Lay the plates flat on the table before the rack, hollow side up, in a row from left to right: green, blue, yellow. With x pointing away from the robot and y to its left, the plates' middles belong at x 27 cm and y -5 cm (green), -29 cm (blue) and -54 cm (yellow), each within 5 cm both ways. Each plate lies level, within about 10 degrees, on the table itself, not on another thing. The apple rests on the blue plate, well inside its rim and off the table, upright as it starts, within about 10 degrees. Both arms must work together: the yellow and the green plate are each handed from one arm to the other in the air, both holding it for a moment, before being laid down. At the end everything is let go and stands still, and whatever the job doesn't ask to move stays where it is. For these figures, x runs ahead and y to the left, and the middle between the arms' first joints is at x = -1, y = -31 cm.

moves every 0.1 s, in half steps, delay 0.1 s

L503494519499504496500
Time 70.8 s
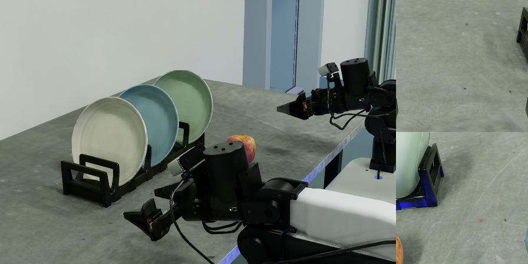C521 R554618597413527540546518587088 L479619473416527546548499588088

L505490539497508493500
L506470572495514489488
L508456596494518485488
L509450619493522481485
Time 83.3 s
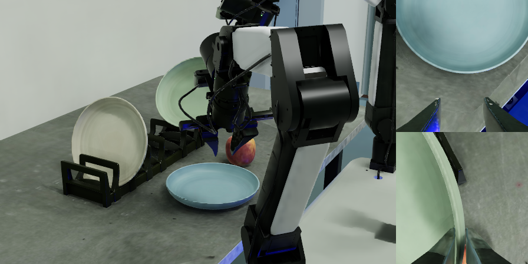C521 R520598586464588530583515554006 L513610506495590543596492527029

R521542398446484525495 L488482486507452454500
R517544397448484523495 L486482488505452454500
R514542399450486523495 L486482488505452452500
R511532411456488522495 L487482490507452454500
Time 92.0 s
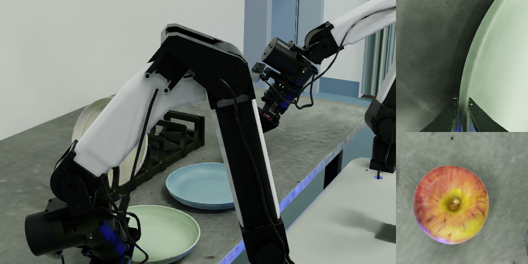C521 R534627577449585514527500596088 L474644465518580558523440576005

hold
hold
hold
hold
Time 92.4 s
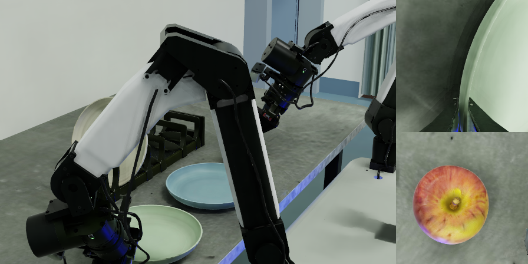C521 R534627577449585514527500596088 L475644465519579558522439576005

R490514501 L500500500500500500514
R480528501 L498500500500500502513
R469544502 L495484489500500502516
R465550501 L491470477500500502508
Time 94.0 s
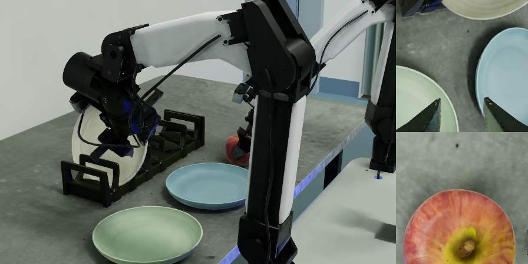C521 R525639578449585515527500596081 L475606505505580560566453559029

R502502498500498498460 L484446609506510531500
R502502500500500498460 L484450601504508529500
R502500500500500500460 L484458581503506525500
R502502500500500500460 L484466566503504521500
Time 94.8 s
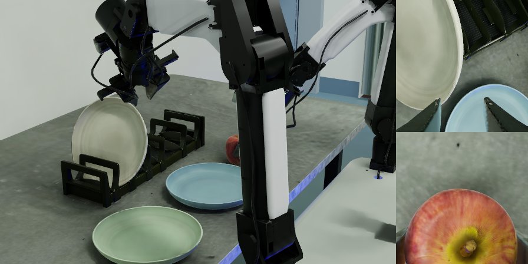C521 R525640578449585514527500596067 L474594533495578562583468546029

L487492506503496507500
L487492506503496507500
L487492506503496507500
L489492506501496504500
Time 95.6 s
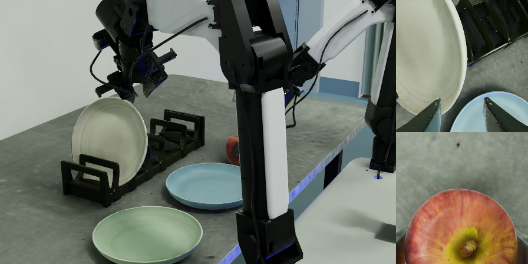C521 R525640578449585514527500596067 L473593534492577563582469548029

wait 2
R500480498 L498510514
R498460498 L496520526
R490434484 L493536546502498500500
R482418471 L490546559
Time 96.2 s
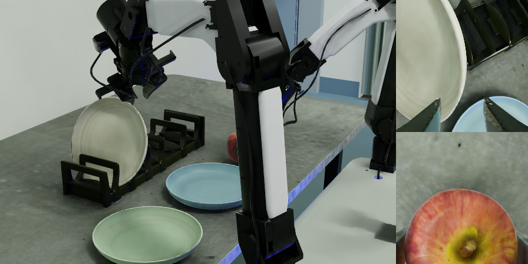C521 R525636577450585514526500597067 L472596537492577563582470548029

R471440437 L490550555
R462468412 L491548545
R453490390 L493534531
R448492385500506500490 L495530523
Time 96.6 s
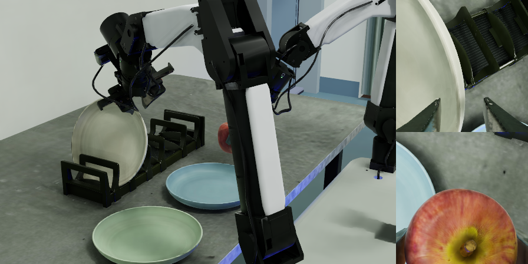C521 R519627563449585513524500597067 L470604547491577563582469548029

R450498396500508502490 L498522514
R456506409500508502490 L499518510
R468530441502508502490 L501512504
R477548462502506502490 L500508502
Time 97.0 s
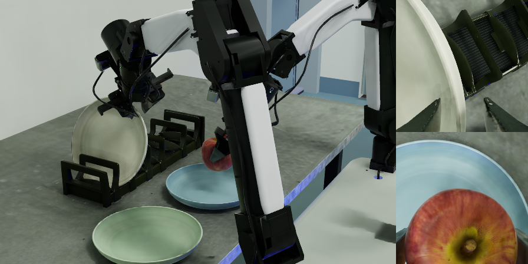C521 R511629542450586513524500597067 L470607550491577564582469548029

R484546486501506504490 L500506500498498500470
R487536492499504506490 L502506498498498500470
R488522496499504504490 L502504498500500498484
R490514499 L498504498500500500495
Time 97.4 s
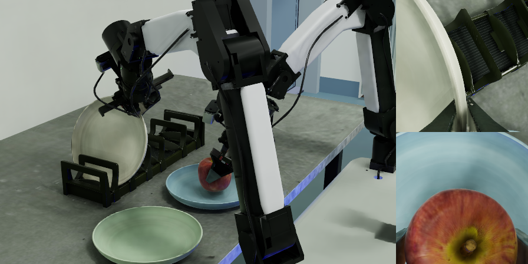C521 R509638538450586514526499597067 L470608550491577563582469549005

R492504501 L500500500500500500495
R494502501 L502500500500500500495
R496502501
R496502501
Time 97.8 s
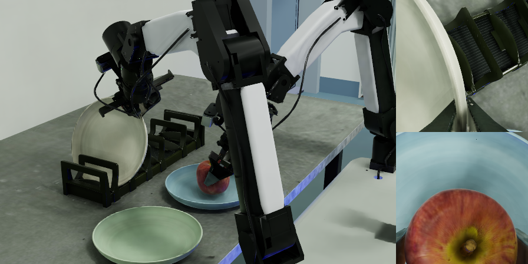C521 R508639538450585514526500597067 L470608550491577563582469549005

hold
hold
hold
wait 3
R502500500500500500522
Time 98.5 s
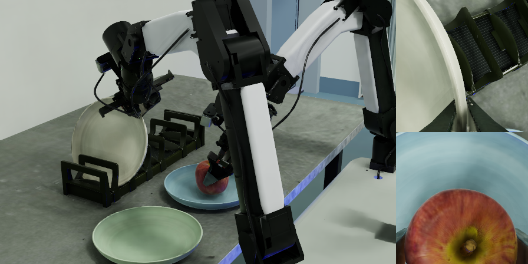C521 R508639538449585514527500596067 L470608550491577563582469549005

R504500501500498500522 L498500500
R510486497500498500518 L504482503
R517468494 L509462507
R526448490 L515438510
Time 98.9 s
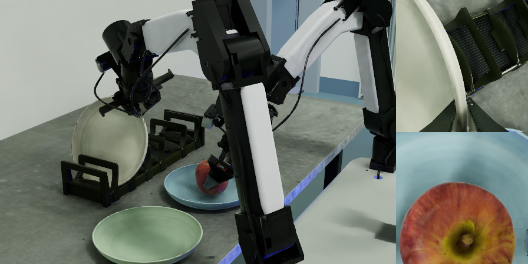C521 R509639538450585515527499596087 L470607550491577563581469549005

R532440488 L522422513
R537436507492502499500 L529432506497506506495
R539432524484504496500 L534450501495512509495
R545432551467508489500 L544482486491524521495
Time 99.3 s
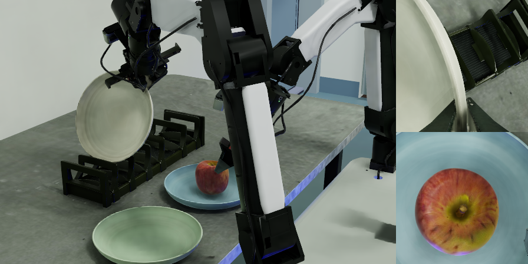C521 R515628538450586512527502596087 L474594552490577563583471548005

R551434570456508486500 L550500477490534531495
R555430581448508484500 L557510472486544540495
R558430577446504484500 L558514474486548544495
R559432571448502482490 L560516474487550547495
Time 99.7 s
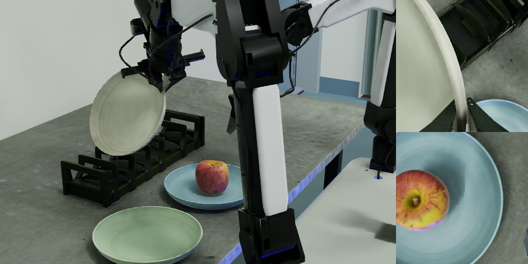C521 R524614555459590488538529588087 L486594546488581558596495526005

R557430567450502485490 L558518474489550547495
R551434556453500489469 L558524474489550547495
R546440545459498492474 L558526474489550547495
R538450534467498493470 L558530474488552545495
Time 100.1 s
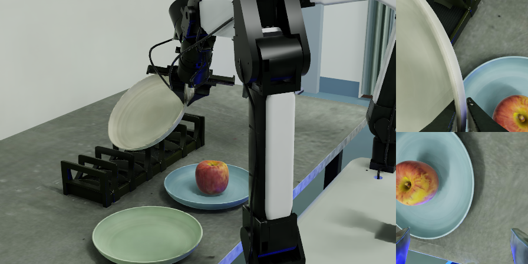C521 R532604568464587467546547575061 L497599541485582556598520498005

R533458527473498494482 L558530476490552545495
R524468514478496497484 L558532476490550545495
R517474507484496500492 L560532476490550545495
R508482497492496503500 L558530476490548545495
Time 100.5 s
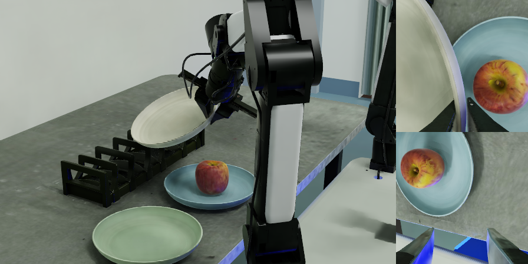C521 R536598574468583454550556566033 L510606535481582554583543464005

R505486495495496505500 L558530476490548543495
R501488492497498506500 L550526479492544539495
R501488494 L545522482493538535495
R501488494 L536516487494530529495
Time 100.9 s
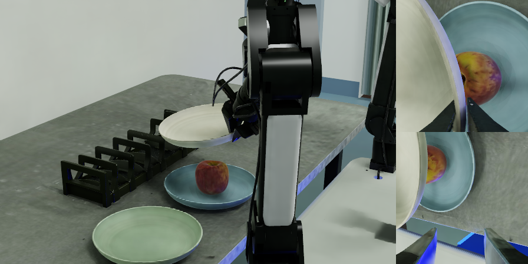C521 R537597575469582453550557565031 L521613529476580555555558439005

R501488494 L530512490495524523495
R503492494 L519508495498518516495
R503494496 L513504496501512510495
L506500501501506504495
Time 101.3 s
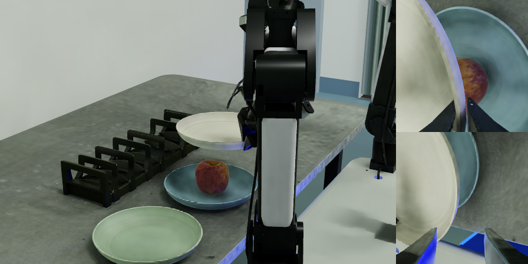C521 R537596574467581452549558565031 L526616527474579555537561430005

L502498502
L501496504
L501496504
L499498504
L499496504
L502496502
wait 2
R495516493
R490530484498500502500
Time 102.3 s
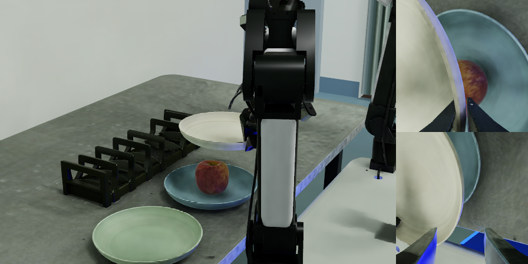C521 R537596574467581452548558565031 L526616526474579556535562429005

R480554473
R471568465497500506500
R467566465
R466556471
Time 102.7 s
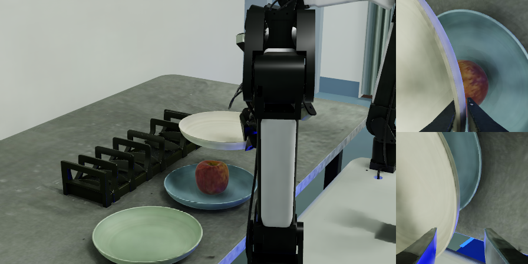C521 R534608567467580449547560565031 L526616527474579556535562429005

R471542478
R478536485
R483526492
R489520494
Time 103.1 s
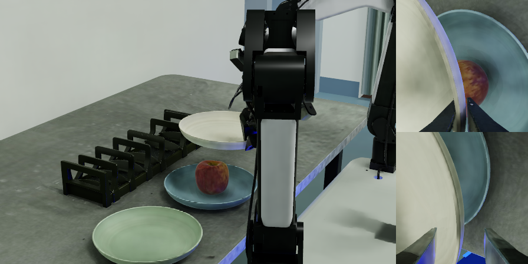C521 R531614563466579449546561564031 L526616527474579556535562429005

R494512499
R496508501
R498508502502502498470
R498508502502502498470
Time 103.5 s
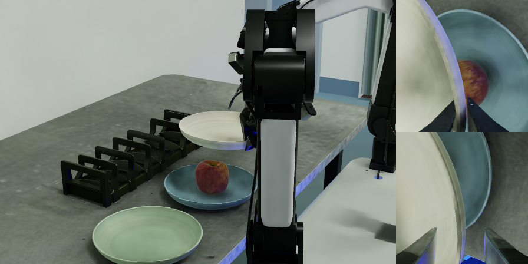C521 R530615562465579449546561564018 L526616527474579556535562429005

R498508502502502498483
R498506502500500498495
R498504502500500498495
R499504504500502498495
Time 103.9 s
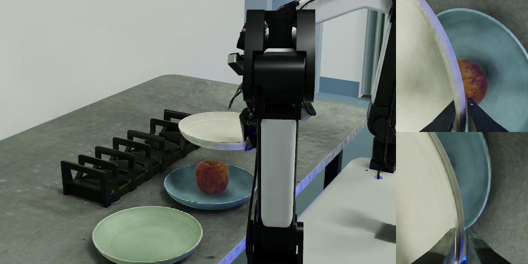C521 R530616562466579449546561564006 L526616526474579556535562429005

R499502504
hold
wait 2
L500500502500500500540
L500500500500500500540
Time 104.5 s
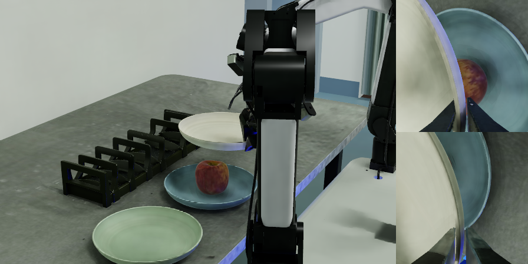C521 R530617563466580451548560564006 L526615527473578557535563430014

R501496496 L499504496498500502539
R499494494 L499510492494500501520
R499494494 L499510492494500501507
R501494494 L499508492
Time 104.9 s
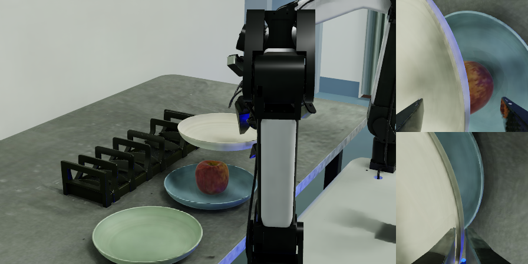C521 R530617563466580451549560564006 L526615527473578557535563430053

R501496496 L501504496
R501496496
R500498498
hold
